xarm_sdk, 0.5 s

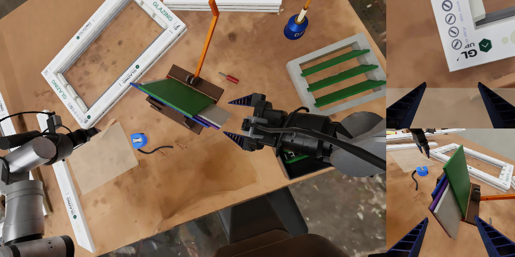R 332 -90 145, 57 71 -42, 81 -56 16, 82. L 520 445 13, 32 3 -95, 8 -100 0, 92. Camera 258 -78 692, 16 17 -97, -39 -89 -22
right.set_servo_cartesian([331.9, -89.7, 145.3, 159.3, -63.4, 74.0])
right.set_gripper_position(673)
left.set_servo_cartesian([520.2, 444.7, 12.6, -179.9, -18.9, 4.6])
left.set_gripper_position(757)

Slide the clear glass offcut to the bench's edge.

right.set_servo_cartesian([331.8, -89.7, 145.2, 159.3, -63.4, 73.8])
right.set_gripper_position(677)
left.set_servo_cartesian([492.4, 443.3, 10.8, -180.1, -13.6, 4.7])
left.set_gripper_position(766)
